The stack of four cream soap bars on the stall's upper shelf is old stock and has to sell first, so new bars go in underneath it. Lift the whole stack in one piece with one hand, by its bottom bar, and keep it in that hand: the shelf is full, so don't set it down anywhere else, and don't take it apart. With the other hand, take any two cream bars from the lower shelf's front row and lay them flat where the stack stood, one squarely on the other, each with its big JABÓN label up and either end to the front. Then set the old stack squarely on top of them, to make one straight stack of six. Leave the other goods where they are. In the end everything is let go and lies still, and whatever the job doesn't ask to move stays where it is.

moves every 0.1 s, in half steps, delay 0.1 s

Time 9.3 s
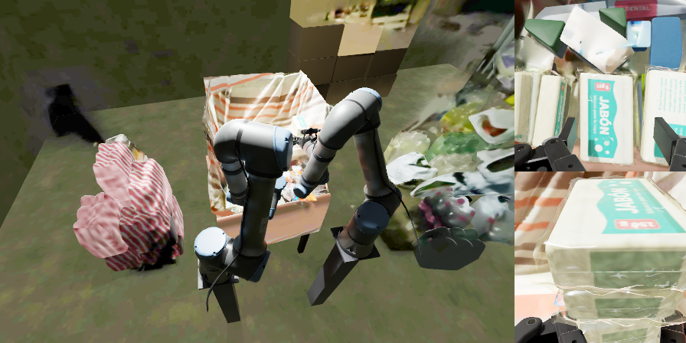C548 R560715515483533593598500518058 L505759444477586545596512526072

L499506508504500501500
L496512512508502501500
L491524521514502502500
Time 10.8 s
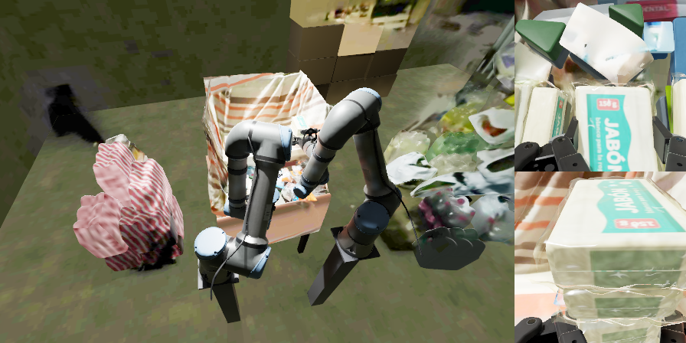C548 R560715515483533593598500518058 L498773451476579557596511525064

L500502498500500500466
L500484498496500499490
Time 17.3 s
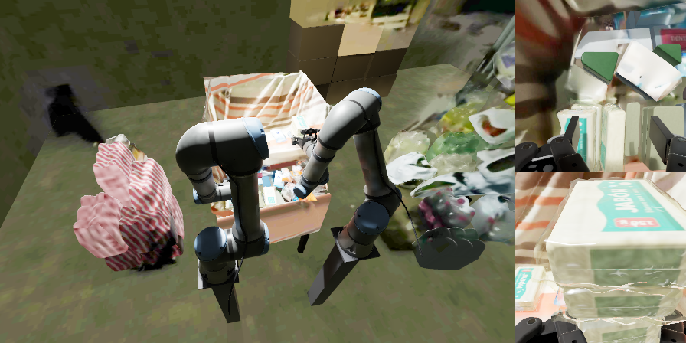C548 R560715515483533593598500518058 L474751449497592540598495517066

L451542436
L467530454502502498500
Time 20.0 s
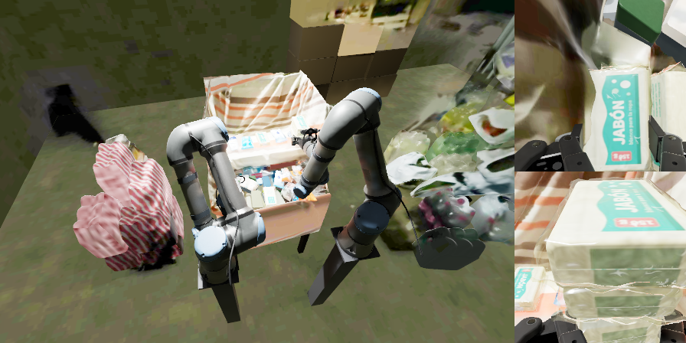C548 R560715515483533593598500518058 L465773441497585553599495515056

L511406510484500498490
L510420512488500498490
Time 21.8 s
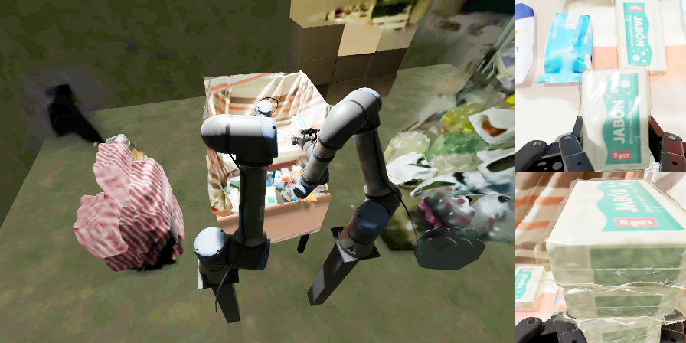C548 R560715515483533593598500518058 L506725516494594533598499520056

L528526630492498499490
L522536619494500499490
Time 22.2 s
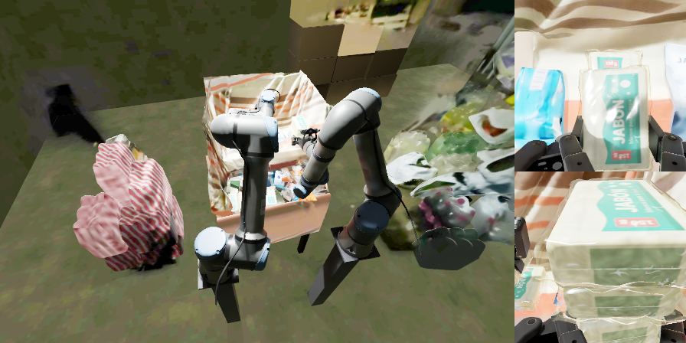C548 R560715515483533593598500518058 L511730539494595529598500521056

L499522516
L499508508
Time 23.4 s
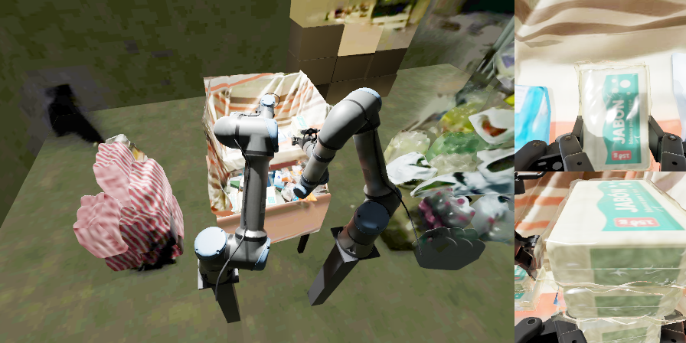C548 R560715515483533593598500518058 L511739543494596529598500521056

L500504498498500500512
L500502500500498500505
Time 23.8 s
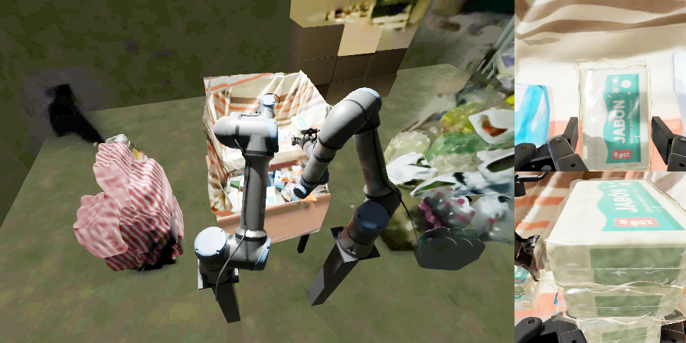C548 R560715515483533593598500518058 L511740543494596528598500521068

hold
hold
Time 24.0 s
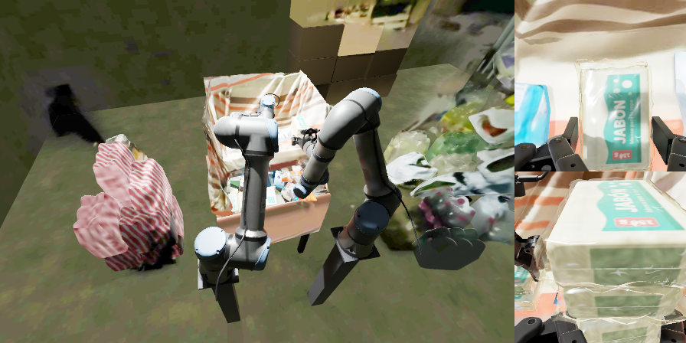C548 R560715515483533593598500518058 L511740543494596528598500521068

hold
L501486496
L502470490
L502434472
L505408458
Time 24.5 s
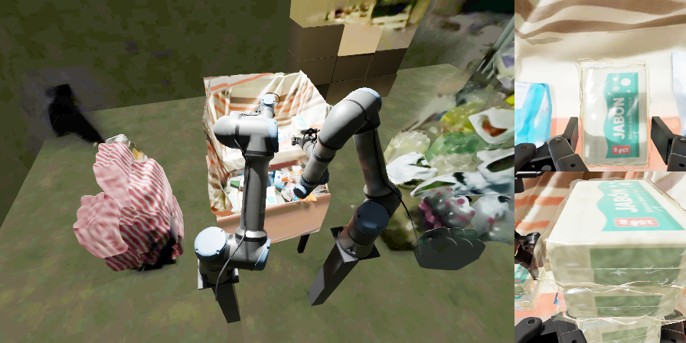C548 R560715515483533593598500518058 L511737542494596528598500521068

L492406422
L478422395
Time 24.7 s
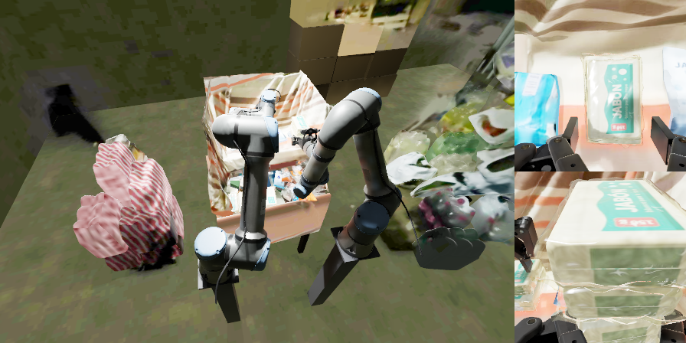C548 R560715515483533593598500518058 L512728538494596528598500521068

R491500505 L466440371
R482500509 L462448368
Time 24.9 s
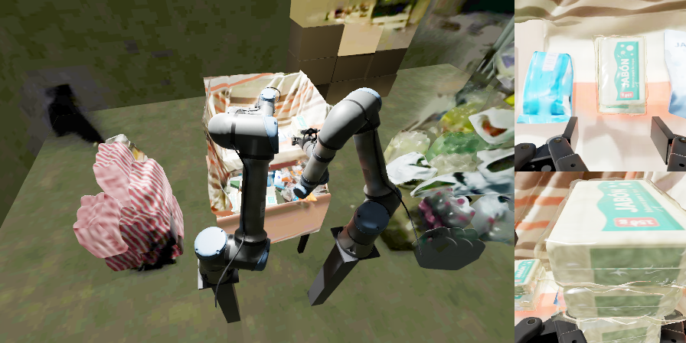C548 R560715515483533593598500518058 L509722527494596528598500521068

R460502520 L460454368
R447504528 L456452370
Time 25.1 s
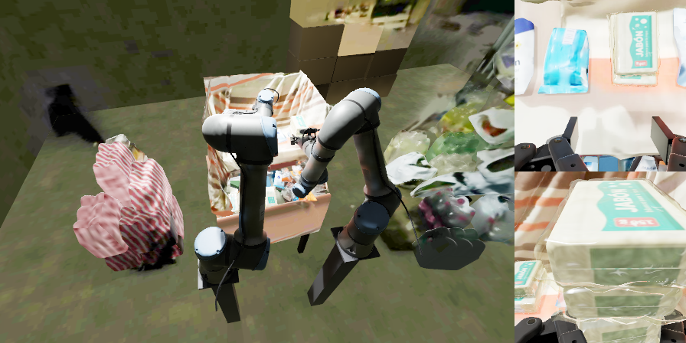C548 R559715516484533593598500517058 L506718515494596528598500521068

R421506540498498500490 L451448373502502500500
R409506549 L447446374504504501500
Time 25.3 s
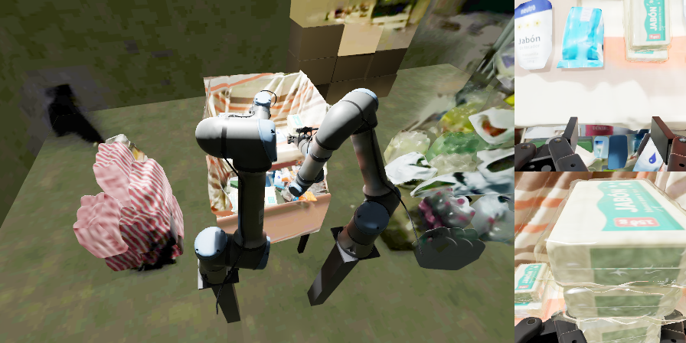C548 R553715519483533593598500518058 L502714503494596528598500521068

R392506556496496499490 L440440381506504501500
R392506558 L433438386506504501500
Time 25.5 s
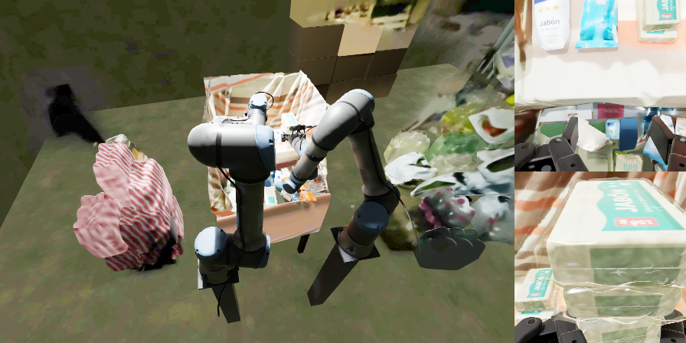C548 R544716524483534592598500518058 L497709492494595529598500520068

R387508559496498499490 L426432393506504501500
R387510559496498499490 L423432397506506501500
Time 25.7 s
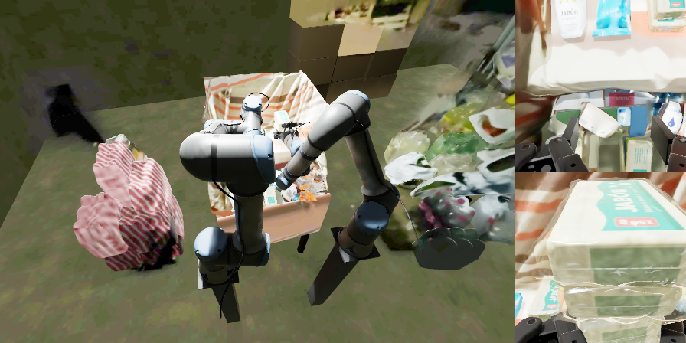C548 R534716529482535592598500519058 L490703481494595531598500519068

R392516558 L418428404508506501500
R400524555496498499490 L413426409508508501500
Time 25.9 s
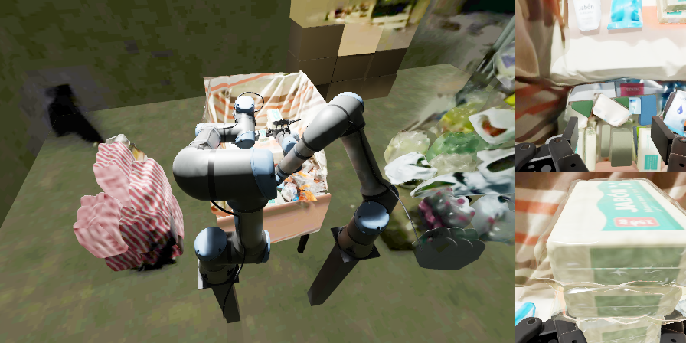C548 R524717535482536591598500520058 L483697472494594533599500517068

R424538545 L410424413508508501500
R445544538 L410424413508508501500
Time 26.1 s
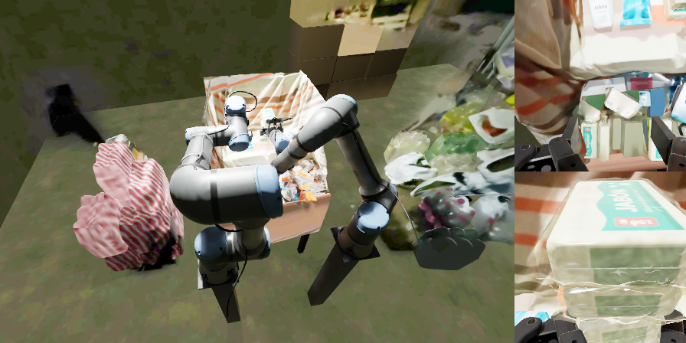C548 R516719540481537591598500520058 L475690464495593536599500514068

R470542524 L417430420508508501500
R483532516 L424436427508506501500
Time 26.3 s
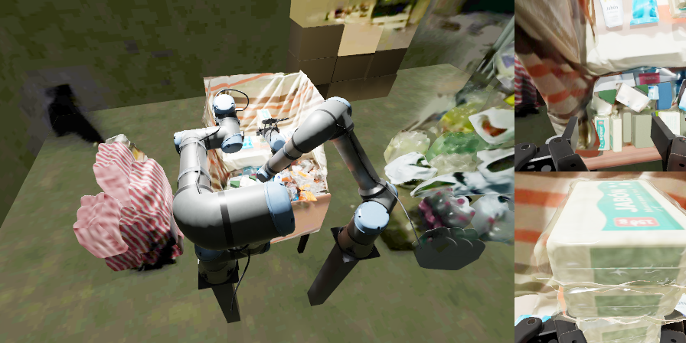C548 R511723543481537591598500520058 L467683456495592538599500512068

R495516505 L448456447506504501500
R500506502 L463470462504502501500
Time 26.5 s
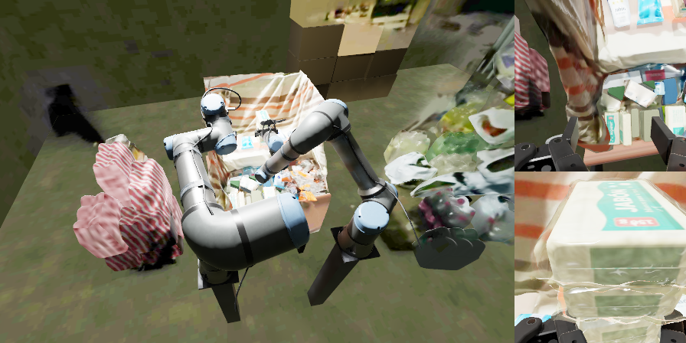C548 R510726544481538591598500520058 L460677450496591541600500510068

L485488481
L493494491
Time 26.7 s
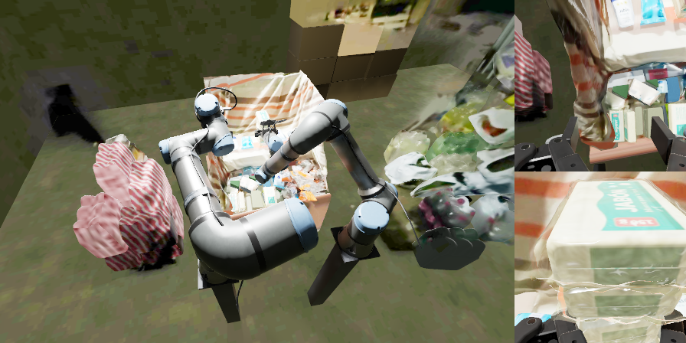C548 R510726544481538591598500520058 L457675447496591542600500509068

hold
hold
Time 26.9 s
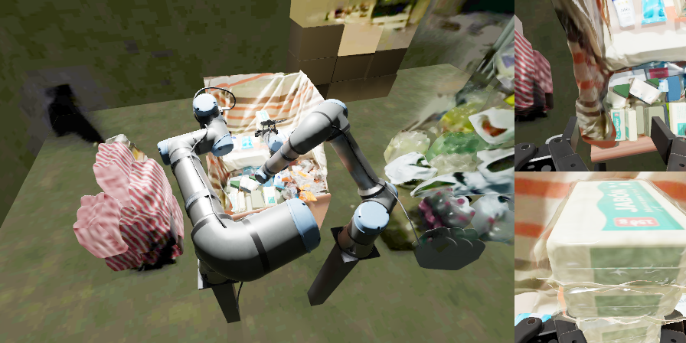C548 R510726544481538591598500520058 L457675447496591542600500509068

R500506500
R500510500
R500520500
R498524500
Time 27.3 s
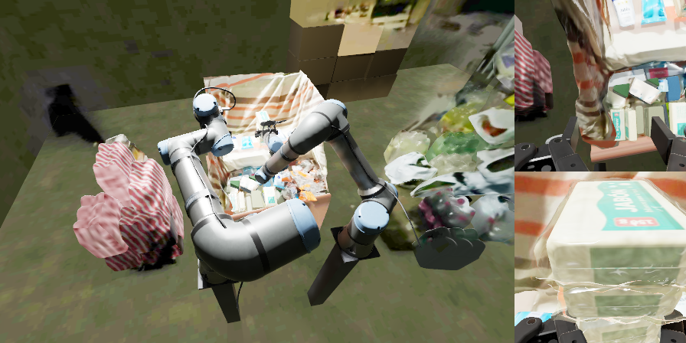C548 R510728544481538591598500520058 L457675447496591542600500509068

R498524502
R498518502
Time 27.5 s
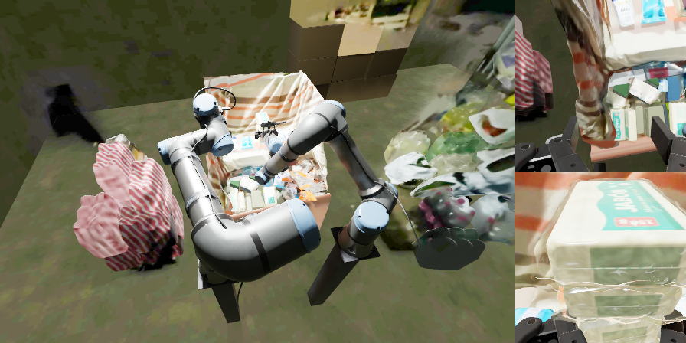C548 R510730544481538591598500520058 L457675447496591542600500509068

R498510502
R500504500
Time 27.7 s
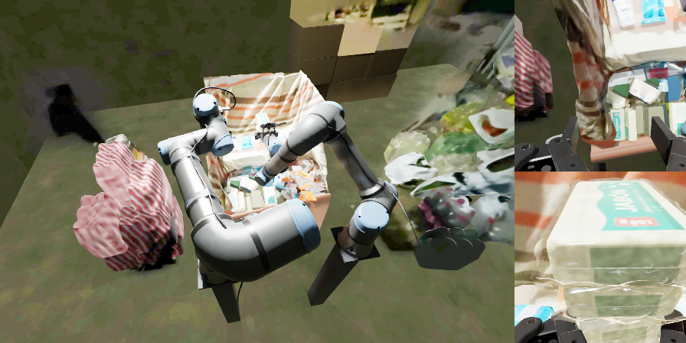C548 R510731544481538591598500520058 L457674447496591542600500509068

hold
hold
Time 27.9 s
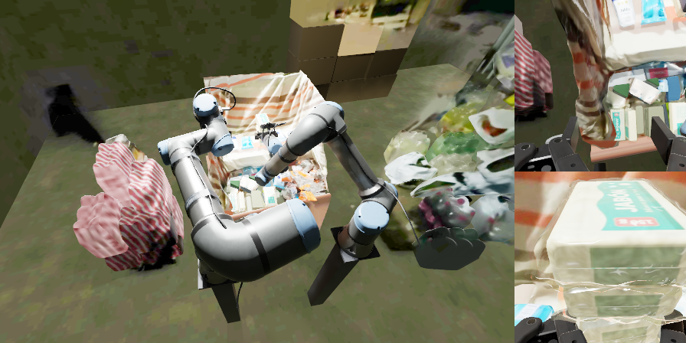C548 R510731544481538591598500520058 L457674447496591542600500509068

R500500500500498502523
R500500500500498502523
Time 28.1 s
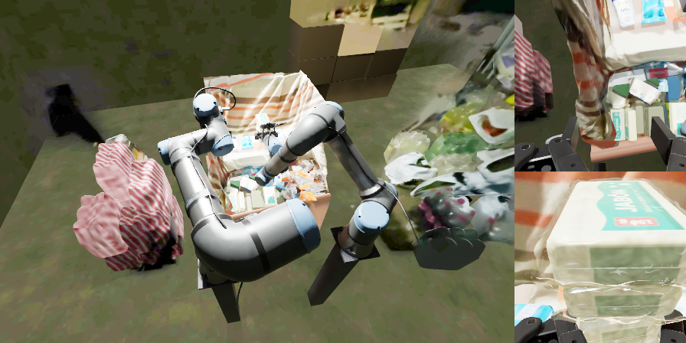C548 R510731544481538591598500520058 L457674447496591542600500509068

R500500500500500500523
R500502498498500498514
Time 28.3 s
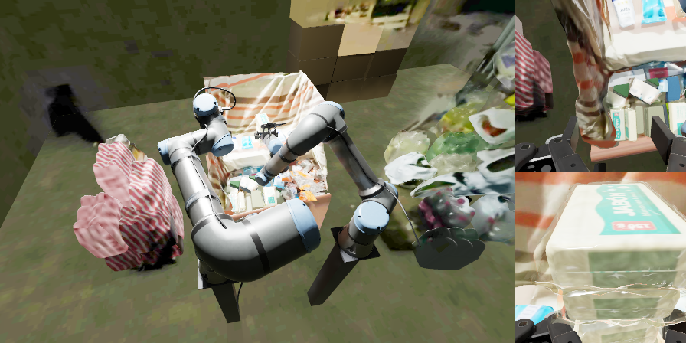C548 R510731544480537591598501521072 L457674447496591542600500509068

R502498486
R504490474
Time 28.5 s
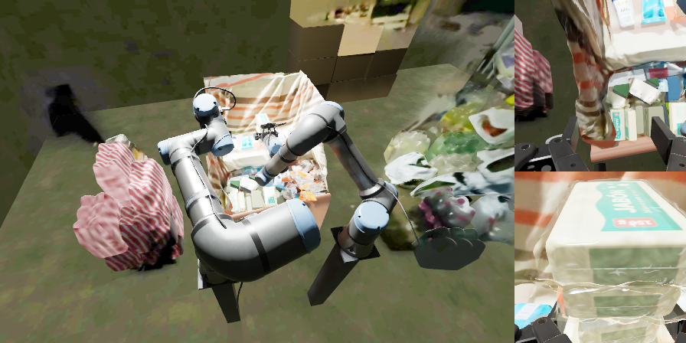C548 R510732544481538590598500521080 L457674447496591542600500509068

R511476445
R514466421
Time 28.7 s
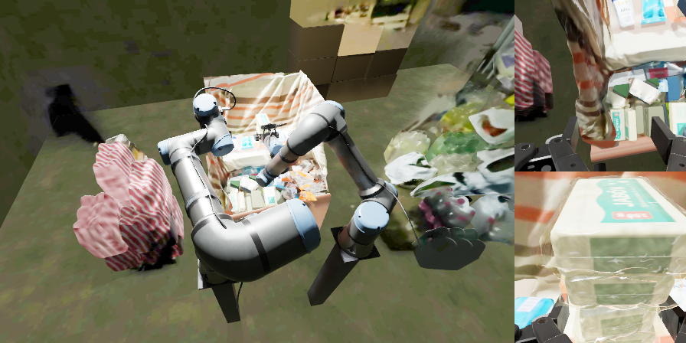C548 R511731541481538590598500521080 L457674447496591542600500509068

R520452396
R524440388
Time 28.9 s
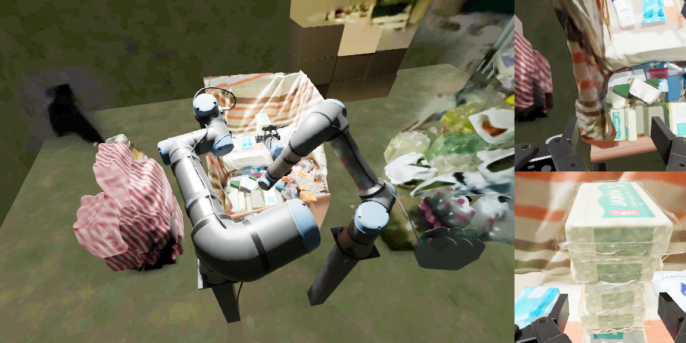C548 R513729533481538590598500521080 L457674447496591542600500509068

R522436396
R518438410
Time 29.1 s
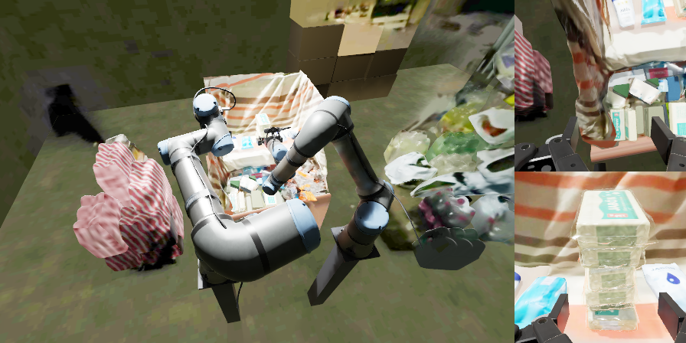C548 R515723523481538590598500521080 L457674447496591542600500509068

R512454439
R509466457
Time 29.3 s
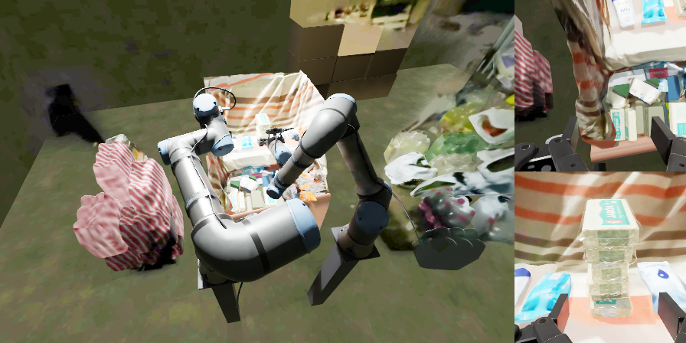C548 R516718515480538590598500521080 L457674447496591542600500509068

R503484482
R502490490
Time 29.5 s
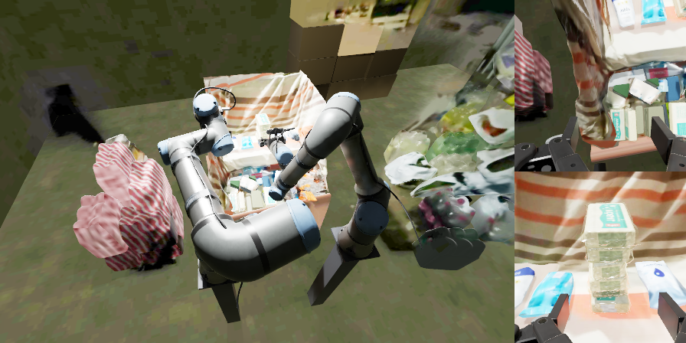C548 R517716512480538590598500521080 L457674447496591542600500509068

hold
hold
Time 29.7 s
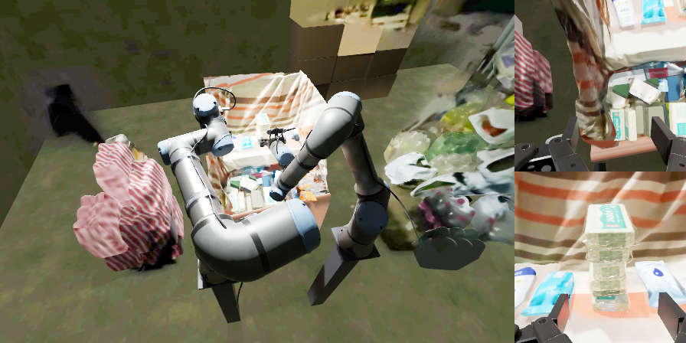C548 R517715511480538590598500521080 L457674447496591542600500509068

hold
hold
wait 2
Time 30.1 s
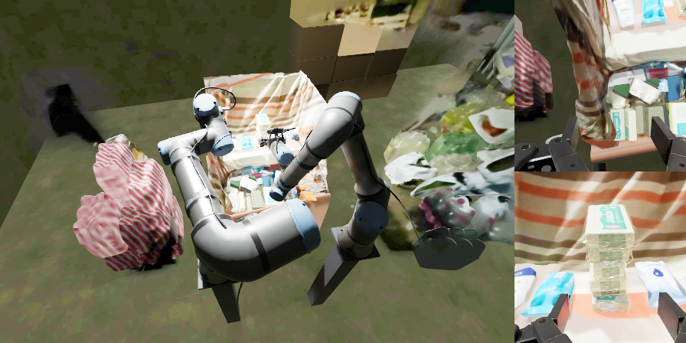C548 R517715511480538590598500521080 L457674447496591542600500509068

hold
hold
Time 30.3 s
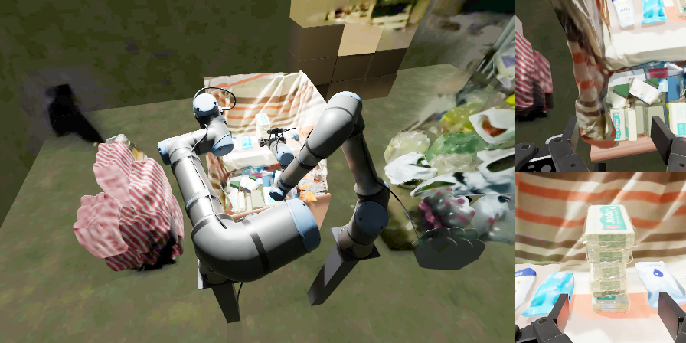C548 R517715511480538590598500521080 L457674447496591542600500509068

hold
hold
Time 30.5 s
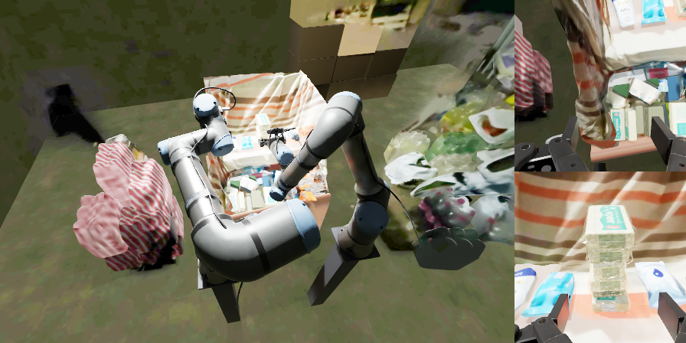C548 R517715511480538590598500521080 L457674447496591542600500509068

hold
hold
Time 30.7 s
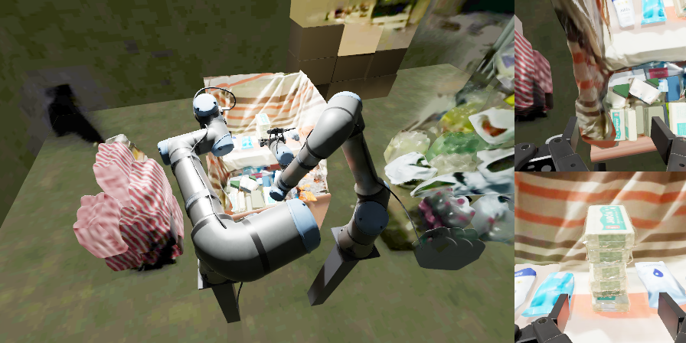C548 R517715511480538590598500521080 L457674447496591542600500509068

done
